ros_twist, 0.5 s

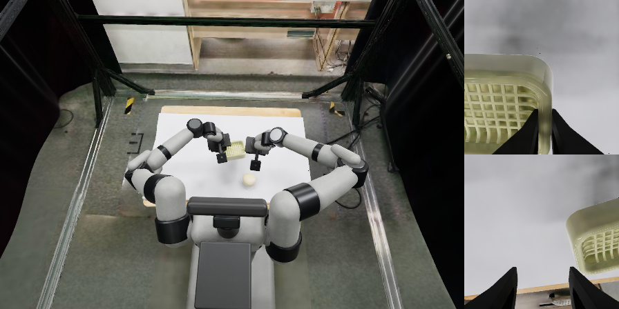R 425 -90 149, 29 8 -95, 7 99 10, 39. L 443 65 103, 2 -7 -100, -21 97 -8, 9. Camera -193 -22 1206, 49 3 -87, 4 -100 -1

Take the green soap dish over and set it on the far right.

right_twist: {linear: {x: 0.043, y: 0.028, z: 0.002}, angular: {x: -0.04, y: -0.11, z: 0.45}}
right_gripper: {position: 0.040}
left_twist: {linear: {x: 0.001, y: 0.001, z: 0.000}, angular: {x: 0.00, y: 0.00, z: 0.00}}
left_gripper: {position: 0.000}
